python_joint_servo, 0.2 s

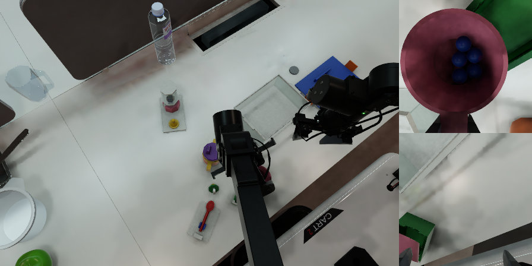R joints 41 91 80 -66 -5 80, 239 -74 136, 6 20 -98, -61 -77 -20, 76. L joints -29 101 78 -57 20 161, 287 77 89, -8 -38 -92, 17 91 -39, 20. Camera 206 291 772, 30 -21 -93, -57 -82 0
right.servo_j([0.710, 1.595, 1.393, -1.152, -0.089, 1.394])
right.gripper.move(0.076)
left.servo_j([-0.508, 1.761, 1.361, -0.994, 0.351, 2.809])
left.gripper.move(0.020)

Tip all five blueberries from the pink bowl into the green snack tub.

right.gripper.move(0.075)
left.servo_j([-0.455, 1.615, 1.149, -0.738, 0.468, 2.849])
left.gripper.move(0.007)
